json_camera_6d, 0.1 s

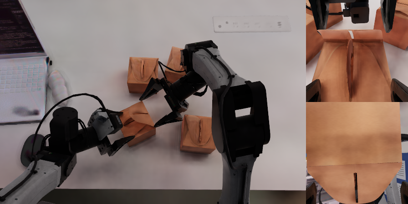R -6 25 755, -79 55 25, 46 82 -35, 91. L -84 70 754, 80 -23 56, 46 83 -31, 77. Camera 825, 0 -36 -93
{"right": {"position": [-0.006, 0.025, 0.755], "rotation": [0.401, 0.161, 0.902, 0.457, 0.818, -0.350], "gripper": 0.091}, "left": {"position": [-0.084, 0.070, 0.754], "rotation": [0.390, -0.506, -0.770, 0.462, 0.830, -0.311], "gripper": 0.077}}

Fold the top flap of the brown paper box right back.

{"right": {"position": [-0.014, 0.024, 0.744], "rotation": [0.386, 0.142, 0.911, 0.466, 0.822, -0.326], "gripper": 0.092}, "left": {"position": [-0.086, 0.076, 0.759], "rotation": [0.397, -0.525, -0.753, 0.464, 0.822, -0.329], "gripper": 0.077}}
